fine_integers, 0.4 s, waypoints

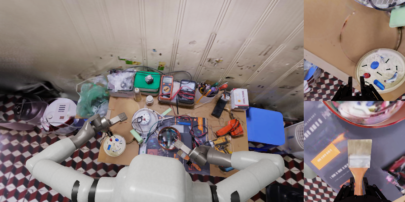R 174 -231 27, 0 0 -100, 77 -64 0, 20. L 323 296 65, 4 -3 -100, -82 -58 -2, 17. Camera 49 4 1308, 38 2 -92, 5 -100 0
17432,-23075,2711,28474,13260,73,1969,32345,29564,6509,27827,-14439,785,1659

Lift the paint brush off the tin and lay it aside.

17129,-23011,1929,28528,13261,16,0,31742,29892,5409,27620,-14995,117,1591
